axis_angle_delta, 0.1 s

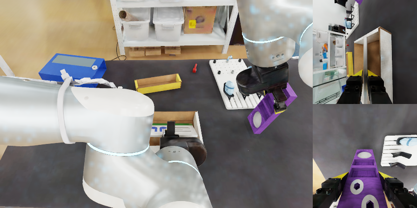R 577 -318 146, 1 -42 -91, 100 1 0, 70. L 516 0 68, 80 -2 -59, -59 3 -81, 10. Camera 173 35 595, 67 0 -75, -1 -100 -1

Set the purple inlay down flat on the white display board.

right position: -0.2 -0.8 -0.2; rotation: 0.99 0.04 -0.10 10.0; gripper: 5.8
left position: 0.3 0.3 0.0; rotation: -0.04 0.99 0.12 8.0; gripper: 2.4
